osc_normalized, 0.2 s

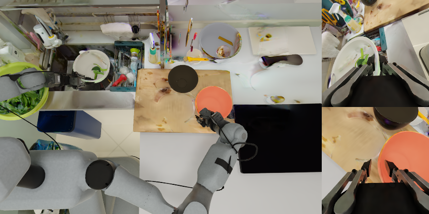R 294 -648 92, 50 24 -83, 62 -77 15, 41. L 490 -51 122, 28 -64 -71, -92 4 -40, 10. Camera 39 -426 1109, 28 -1 -96, -2 -100 0

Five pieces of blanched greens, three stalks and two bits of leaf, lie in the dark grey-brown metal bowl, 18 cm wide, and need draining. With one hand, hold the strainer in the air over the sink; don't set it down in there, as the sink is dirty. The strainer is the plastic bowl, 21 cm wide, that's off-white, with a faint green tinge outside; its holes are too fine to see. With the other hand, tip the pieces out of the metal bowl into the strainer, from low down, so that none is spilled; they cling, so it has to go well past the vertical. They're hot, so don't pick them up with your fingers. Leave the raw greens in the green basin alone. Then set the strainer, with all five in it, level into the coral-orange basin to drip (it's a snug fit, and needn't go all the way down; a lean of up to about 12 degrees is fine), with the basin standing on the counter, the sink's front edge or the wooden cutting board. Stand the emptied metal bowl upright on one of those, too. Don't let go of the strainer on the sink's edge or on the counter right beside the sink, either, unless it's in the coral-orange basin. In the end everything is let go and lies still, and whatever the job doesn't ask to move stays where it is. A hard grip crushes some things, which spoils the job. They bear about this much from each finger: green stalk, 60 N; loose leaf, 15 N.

[0.002, -0.003, 0.001, 0.001, -0.009, -0.004, 1.00, 0.000, 0.000, 0.000, 0.000, 0.000, 0.000, 1.00]
